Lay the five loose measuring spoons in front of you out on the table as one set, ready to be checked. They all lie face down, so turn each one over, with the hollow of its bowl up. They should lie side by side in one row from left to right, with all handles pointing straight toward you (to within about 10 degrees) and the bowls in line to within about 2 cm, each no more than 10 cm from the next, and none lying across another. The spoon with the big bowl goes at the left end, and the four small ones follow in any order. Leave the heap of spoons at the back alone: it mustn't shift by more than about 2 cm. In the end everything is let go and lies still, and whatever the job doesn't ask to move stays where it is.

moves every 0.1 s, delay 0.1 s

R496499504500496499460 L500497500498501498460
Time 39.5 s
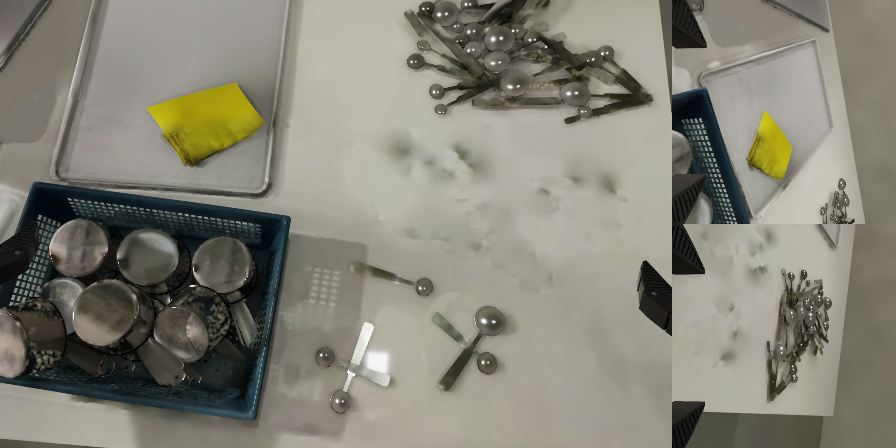C571 R594661299482559579598501522108e581646175 L404663316539557572588500452108e411648197

R493498509500492499460 L499493501497502497460
R482496515499488498460 L501486503496502495460
R473495518499485497460 L505482503494502494460
R477495514500488498466e528494516 L505485504496502496467
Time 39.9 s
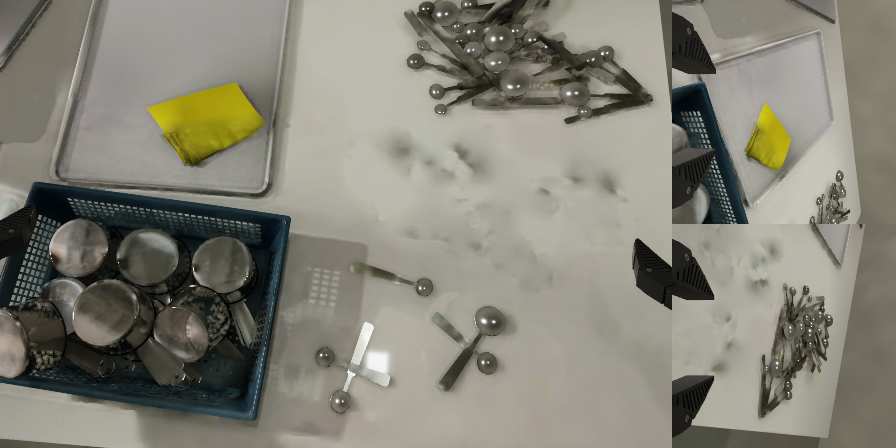C571 R588660303473560575594499534067e588645178 L405660316544559567586491450066e407646200

R476498510499489498476e524494514 L508485504497502496477
R470499509498487497487 L511485503495503494489
R470499508499488498495 L510484504496503495500
R469499505499488498500 L513488504496502495500
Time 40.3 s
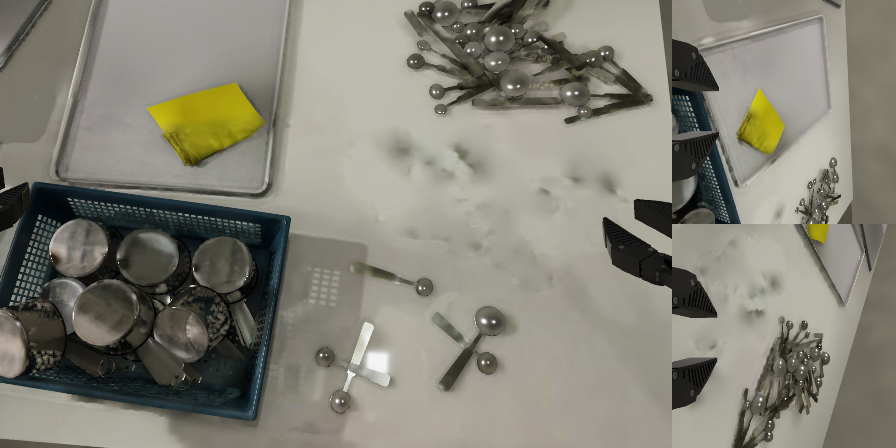C571 R577659307463562569587497550038e598643185 L408654317551560562584482449039e401644207

R465500503498487498500 L519491503495502494500
R466500503498488498500 L520491503496502495500
R466501502497488498500 L519491503496502495500
R464502501497487498500 L520491503496502494500
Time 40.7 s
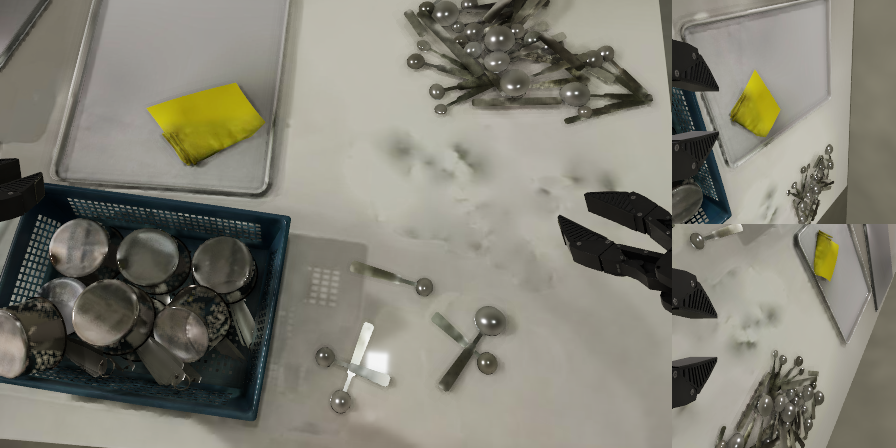C571 R564659308454565560577496564037e604642193 L415651318557560557581471449039e398642213

R463502501498488497500 L520491503496503494500
R463503499497489497500 L521493503496503494500
R462502499497489497500 L520494503496502494500
R463502500497489496500 L520494503496501494500
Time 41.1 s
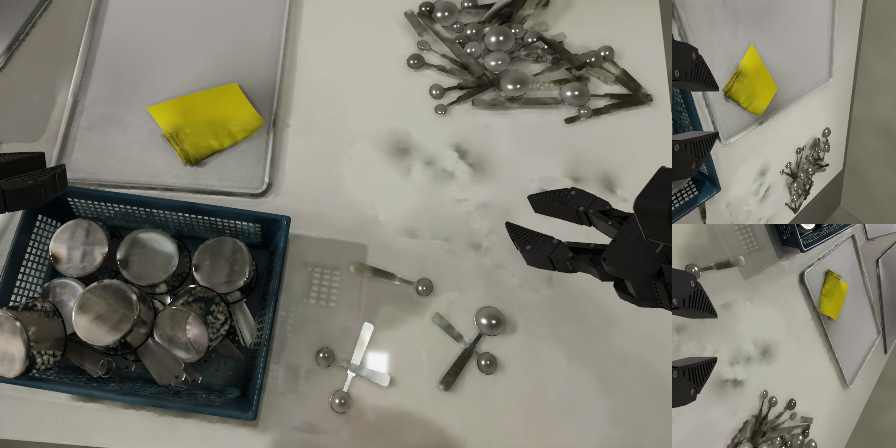C571 R549660308447570549565497576037e608640205 L423649319564558551576461449039e397642218

R478501500498493498500 L512496503498501497500
R478501500498494498500 L513496502498501497500
R470505498497492496500 L517496502496501495500
R463504498497490496500e498493540 L518496503495500494500
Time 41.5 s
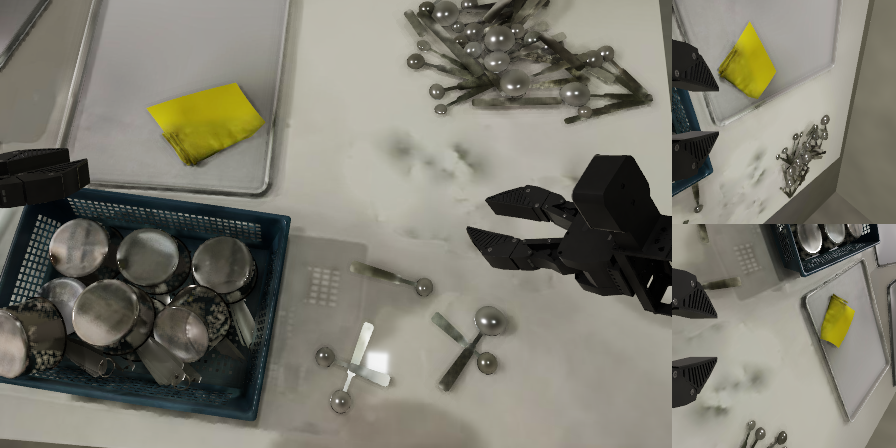C571 R538662307445574540556498583037e609639216 L430647319569556547573454449039e397641222

R478502499498494498500 L506497502496499497500e483484498
R479503499499495497500 L508499501496499496500e489489500
R471507497497494495500 L513499501495499495500
R463507496497492495500 L516500501494500494500
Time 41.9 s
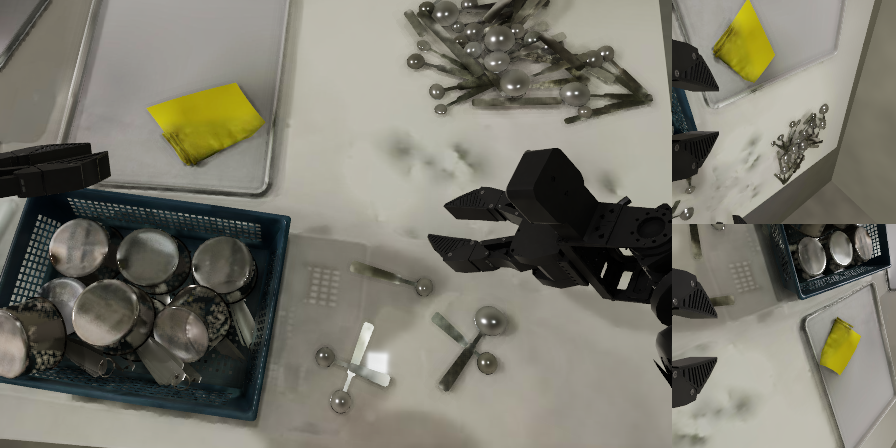C571 R527664305445578531548498588037e607637228 L436646320572554544569446452039e392636223

R478502500499494497500 L509499502497500497500
R482505499499495497500 L508499502498500497500
R481509498498495496500 L511498502497500496500e498497503
R480509497497495496500 L511499502497500496500
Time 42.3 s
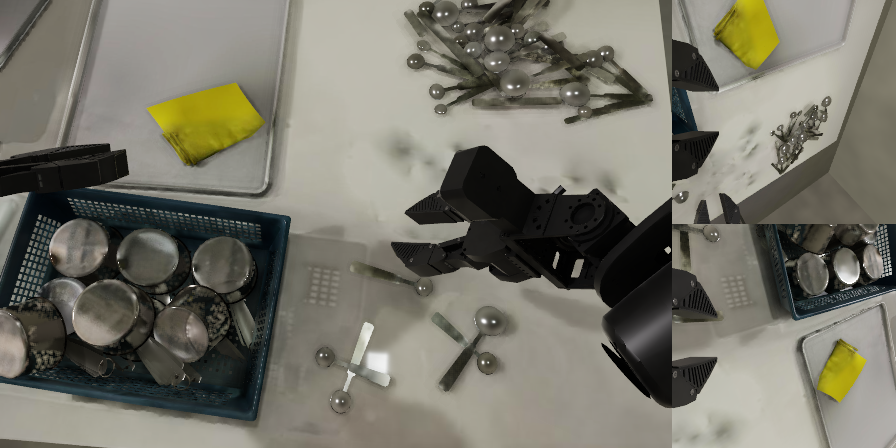C571 R517667304447581525540499591037e603635238 L441645320575551541566440455039e391635225

R486506500498497497500 L508500502498500497500
R489504502499498497500 L508499501498500498500
R490504500499497498500 L507498501498500498500e491491497
R495502501 L503499501e487487494
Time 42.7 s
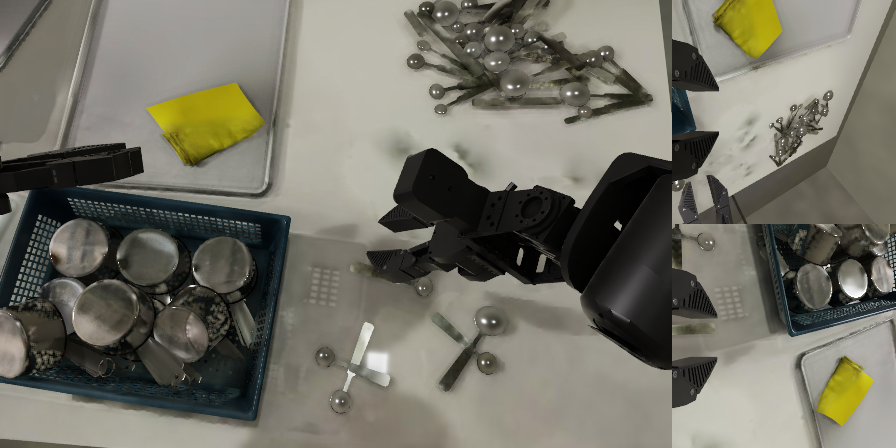C571 R511669303449584520536500593037e601631246 L444645321577549540563436457039e391635226

R496503500500498499500 L502505499
R497505500500498498500 L504504499498500499500
R497504500499498498500 L505501500e491490495
R496504500499498498500 L505500501499500498500e487485493
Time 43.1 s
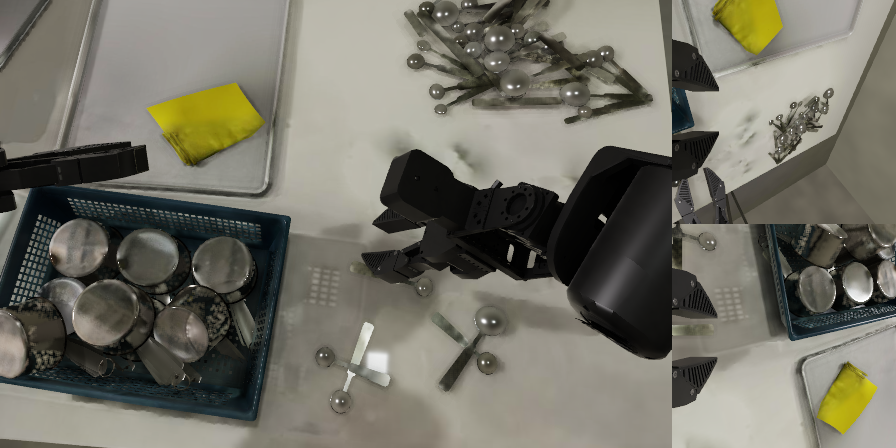C571 R510671303451585518533500594037e601629249 L446644321578549539562434457039e388632225

R496504500499498498500 L503504498497500499500
R497505499499498498500e502490509 L504504497497500499500
R498503500e504489508 L503502499e490487495
R501501503 Le490487495
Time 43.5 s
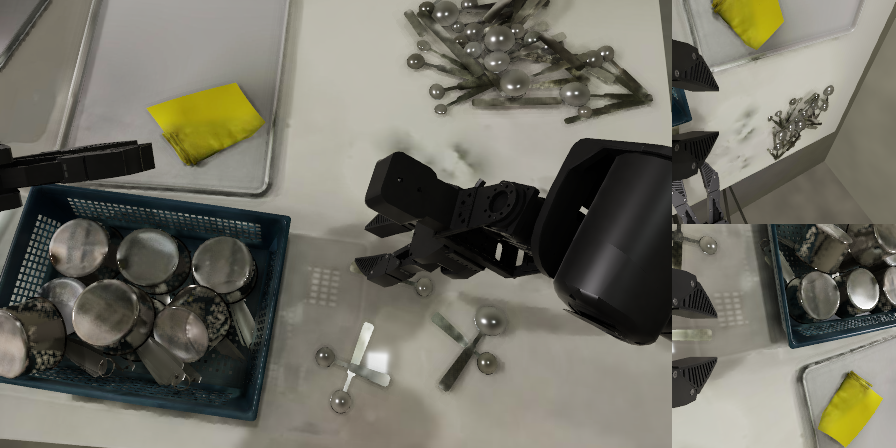C571 R508673302452586515530501595037e600627252 L447644322579548539561432459039e385628223

L500505498
L501503498
hold
hold
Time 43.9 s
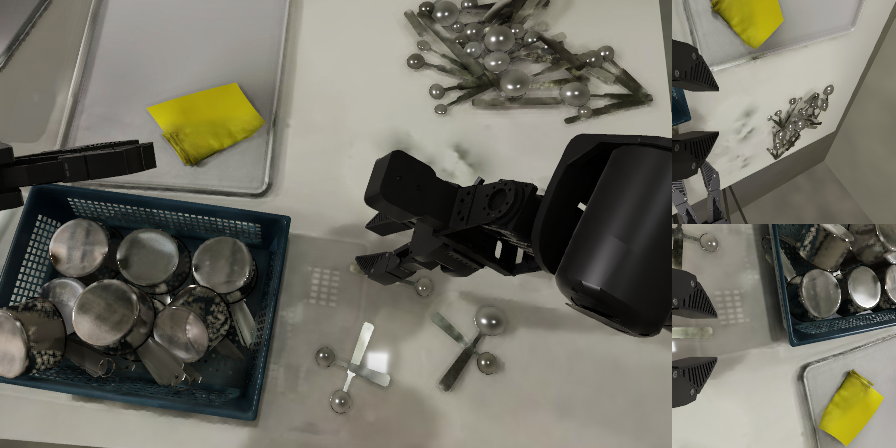C571 R508673303452587515530500595037e601626252 L448645321579548538561432459039e383626222

R500507499
R500514497500499500500
R501522494
R501525493
R501524494e508497495
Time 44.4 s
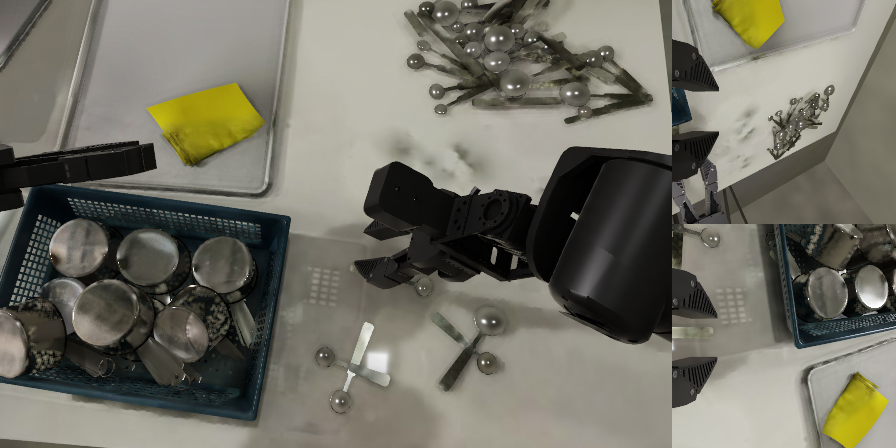C571 R508678302452586515530500596037e603626251 L448645321579548538561432459039e383626222

R501521495e508495498
R503512499
R501509499
R500509500
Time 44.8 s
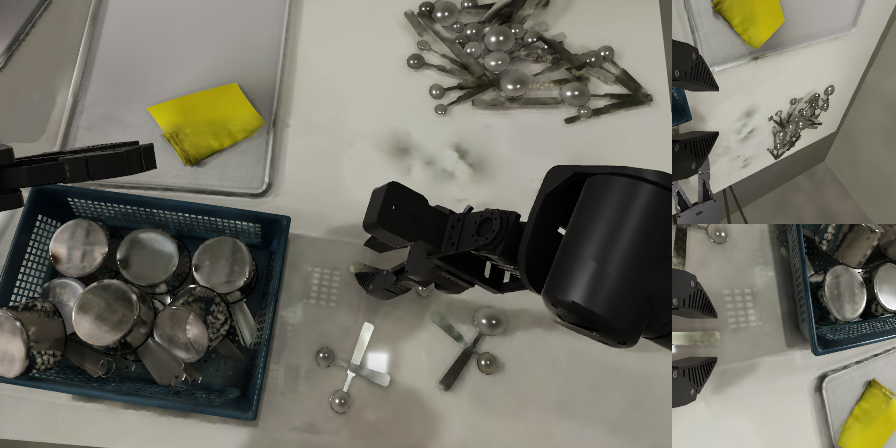C571 R508685301452587515530500596037e605625249 L448645321579548538561432459039e383626222

R500511499
R500509498
R500507498
R500507499
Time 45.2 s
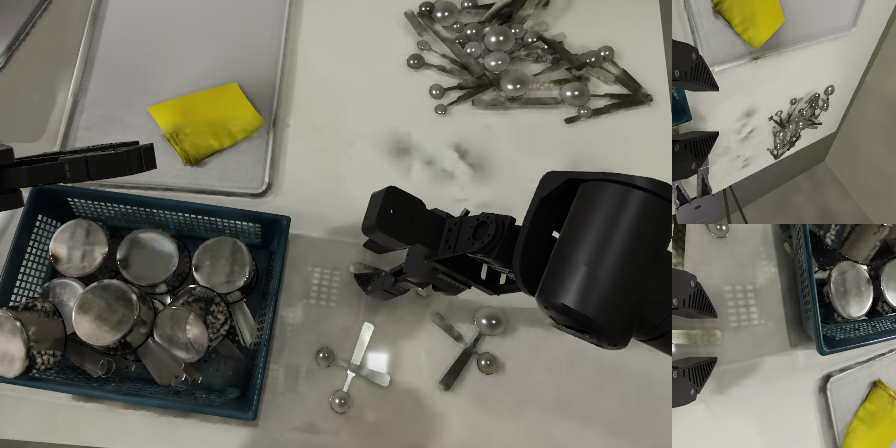C571 R508688301452587515530500596037e605626249 L448645321579548538561432459039e383626222

R501508498e503496501
R501506498e503496502
R501504501
R500503501
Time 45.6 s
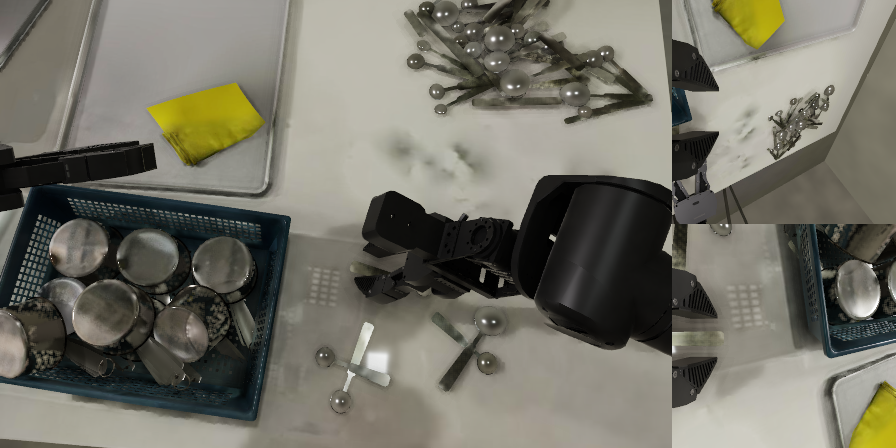C571 R508691301452587514530500596037e606625249 L448645321579548538561432459039e383626222

R500502500
hold
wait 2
R500503499
R500506499
